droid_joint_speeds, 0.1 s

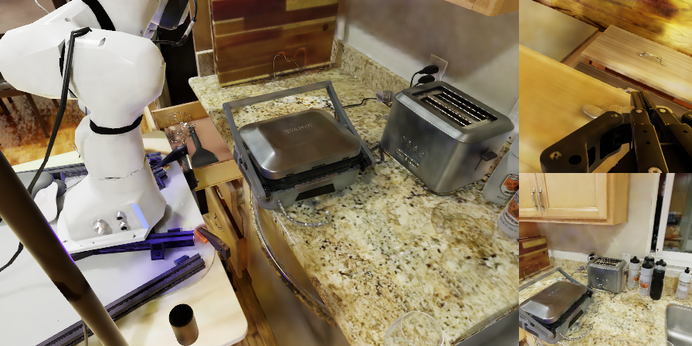R joints 55 72 33 -103 -79 119 127, 61 464 -131, 38 -28 -88, -19 91 -38, 0. Camera 38 -569 664, 31 67 -68, 91 -42 0

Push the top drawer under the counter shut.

[-0.09, -0.02, -0.02, -0.01, -0.05, 0.08, -0.09, 0.67]
